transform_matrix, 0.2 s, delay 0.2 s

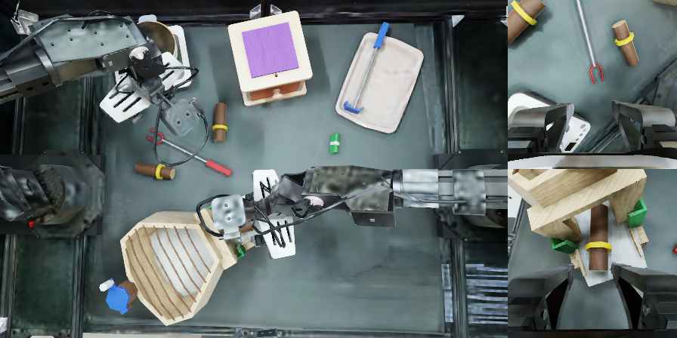R -62 27 111, -32 46 -83, 95 21 -25, 40. L 173 238 128, -15 24 -96, -72 63 28, 46. Camera -1 5 702, 9 3 -100, 0 -100 -3
right matrix: -0.056 0.945 -0.322 -0.062 0.866 0.207 0.455 0.027 0.497 -0.253 -0.830 0.111; gripper: 0.040
left matrix: -0.672 -0.725 -0.153 0.173 -0.737 0.631 0.242 0.238 -0.079 0.276 -0.958 0.128; gripper: 0.046

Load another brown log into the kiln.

right matrix: -0.040 0.947 -0.319 -0.057 0.864 0.193 0.465 0.025 0.502 -0.257 -0.826 0.119
left matrix: -0.524 -0.819 -0.232 0.118 -0.841 0.454 0.296 0.229 -0.137 0.350 -0.927 0.120
